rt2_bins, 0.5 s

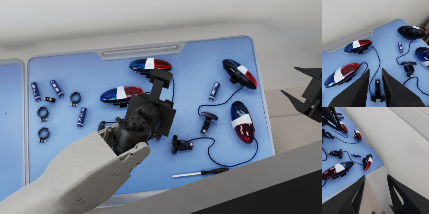R 367 -343 134, 79 39 -47, 59 -69 42, 55. L 433 -55 73, 49 -43 -75, -64 -77 2, 29. Camera 150 37 964, 29 -9 -95, -31 -95 0

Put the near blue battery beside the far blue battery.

0 128 128 128 128 128 128 96 119 76 128 129 132 115 170
